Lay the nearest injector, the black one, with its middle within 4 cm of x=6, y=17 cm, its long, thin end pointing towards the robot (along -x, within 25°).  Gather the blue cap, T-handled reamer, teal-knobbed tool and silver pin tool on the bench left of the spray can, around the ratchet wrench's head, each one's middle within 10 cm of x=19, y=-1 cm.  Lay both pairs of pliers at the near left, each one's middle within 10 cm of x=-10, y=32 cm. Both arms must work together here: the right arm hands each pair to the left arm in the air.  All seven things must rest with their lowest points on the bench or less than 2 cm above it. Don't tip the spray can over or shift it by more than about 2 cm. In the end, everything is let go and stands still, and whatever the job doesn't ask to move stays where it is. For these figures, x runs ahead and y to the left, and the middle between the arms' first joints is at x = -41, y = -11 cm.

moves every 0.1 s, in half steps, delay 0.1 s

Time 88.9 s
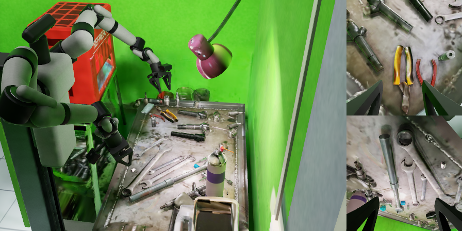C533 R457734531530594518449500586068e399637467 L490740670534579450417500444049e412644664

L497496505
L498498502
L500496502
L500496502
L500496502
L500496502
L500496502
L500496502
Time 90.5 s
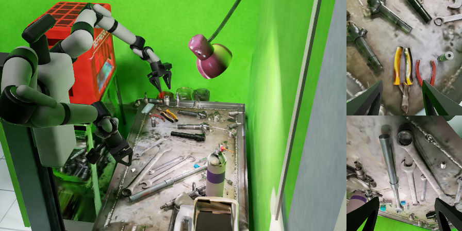C533 R457734531530594518449500586068e399637467 L490740671534579450417500444049e412644664

hold
hold
hold
hold
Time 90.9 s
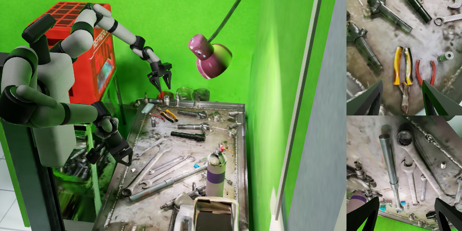C533 R457734531530594518449500586068e399637467 L490740671534579450417500444049e412644664

done
